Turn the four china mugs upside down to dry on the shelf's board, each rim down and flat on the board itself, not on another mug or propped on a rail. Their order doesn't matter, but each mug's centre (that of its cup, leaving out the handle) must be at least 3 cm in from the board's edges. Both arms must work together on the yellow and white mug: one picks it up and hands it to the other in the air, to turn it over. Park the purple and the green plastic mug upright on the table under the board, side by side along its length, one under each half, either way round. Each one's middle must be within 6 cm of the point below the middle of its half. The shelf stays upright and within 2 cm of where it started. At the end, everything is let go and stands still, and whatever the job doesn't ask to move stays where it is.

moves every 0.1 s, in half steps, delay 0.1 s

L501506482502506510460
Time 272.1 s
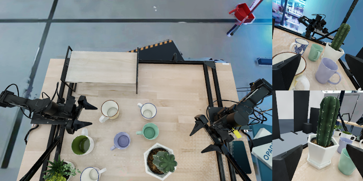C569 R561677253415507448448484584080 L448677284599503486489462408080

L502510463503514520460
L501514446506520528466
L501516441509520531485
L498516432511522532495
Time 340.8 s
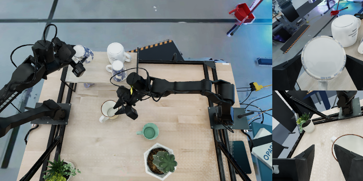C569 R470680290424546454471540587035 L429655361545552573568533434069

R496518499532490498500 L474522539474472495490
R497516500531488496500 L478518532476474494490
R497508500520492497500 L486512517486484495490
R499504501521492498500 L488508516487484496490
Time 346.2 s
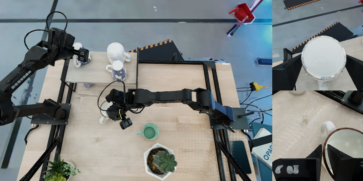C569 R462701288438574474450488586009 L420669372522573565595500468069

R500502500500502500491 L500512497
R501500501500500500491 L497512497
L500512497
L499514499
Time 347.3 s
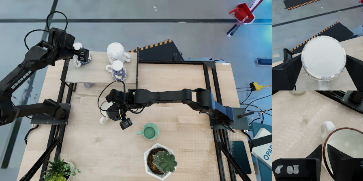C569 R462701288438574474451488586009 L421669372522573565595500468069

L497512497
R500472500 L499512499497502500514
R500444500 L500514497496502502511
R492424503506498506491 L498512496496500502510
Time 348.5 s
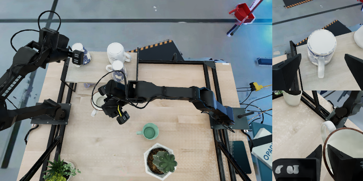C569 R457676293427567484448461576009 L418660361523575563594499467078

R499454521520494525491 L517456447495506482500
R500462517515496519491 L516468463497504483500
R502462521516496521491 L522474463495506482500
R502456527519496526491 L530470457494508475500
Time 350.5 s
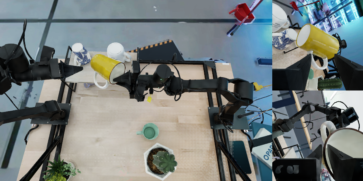C569 R474640313402483494516404521009 L447623317593527524535414462041

R514464497513500521491 L504490487493506485500
R506466500510500518491 L504494490493504487500
R500464500512500519491 L505494491491504486500
R499466499513500521491 L505492491493504485500
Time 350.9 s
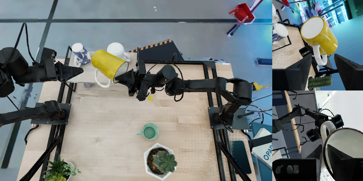C569 R475634313405471491528405513009 L449621315597518519523409466041

R497466500512500519491 L503494494493504487500
R496474502509500517491 L501498496495504490500
R496480502507500513491 L500498497496502493500
R497478500506500511491 L500498494497502494500
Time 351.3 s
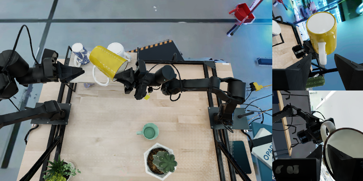C569 R474631313408462488538408507009 L449620314598511516515406470041

R497480500506502511491 L500500497497502494500
R497482500506502511491 L501498499497502494500
R497480500507500510491 L501498499497500494500
R500482500504500507491
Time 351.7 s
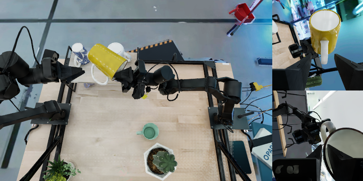C569 R473629313410458488542409503009 L449620313599507515512405471041

R501486499
R501488499
R503490500
R504490498
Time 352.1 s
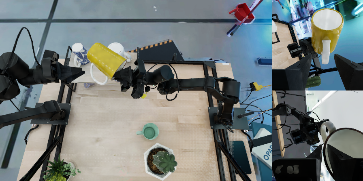C569 R472628313411457487543410503009 L449620313598507516511405472041

R503490500
R503492500
R501496499
hold
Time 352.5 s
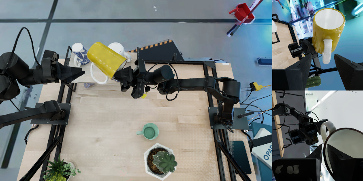C569 R473627313411456487544410502009 L449620313598507516511405472041

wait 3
L517490491501502499500
L533478482503504497500
L541482489
L541494500
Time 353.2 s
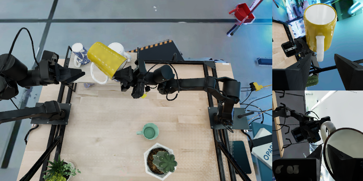C569 R473627313411456487544410502009 L453616310599503515508405469041

L526502502
L518500504
L523500505
L517498502
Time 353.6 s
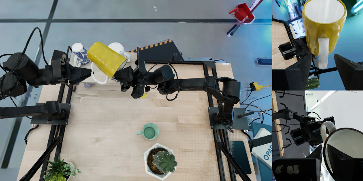C569 R473627313411456487544410502009 L460618311599506514510405470041

L514500502
L513498501
L514500502
L513498501
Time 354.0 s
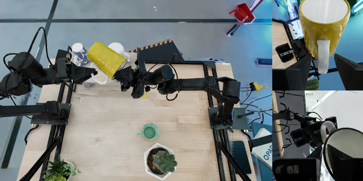C569 R473627313411456487544410502009 L462618312599506514510405470041

L510498501
L510500501
L510500501
L510500501
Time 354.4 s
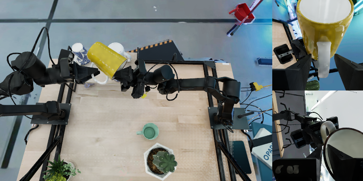C569 R473627313411456487544410502009 L465618312599506514510405470041

L507500501
L506500500500502500460
L501498499499502499460
L501502501500500500473
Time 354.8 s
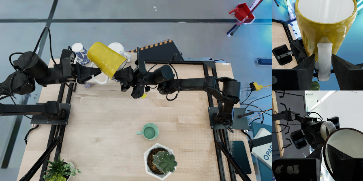C569 R473627313411456487544410502009 L465618312599506514510405470013

L500500500500500500488
L500500500500500500487
L500498500500500500487
hold
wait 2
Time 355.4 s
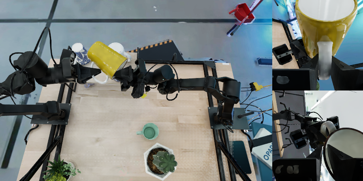C569 R473627313411456487544410502009 L465618312599506513510405470013

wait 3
R500500500500500500527
R500498500500500500527
R500498500500500500522
R499504501500500500505
R499504501 L499496499
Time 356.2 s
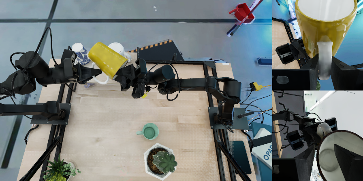C569 R473626313412455487545411502035 L466619312599507513511405471013

R499504501
hold
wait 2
R513510504
R524514504
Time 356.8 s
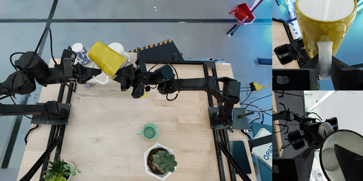C569 R474627313412455487545411502035 L466619312599507514511405470013

R531518505
R534516505
R534516505 L490512507504498507490
R533514503 L481526515509496511490
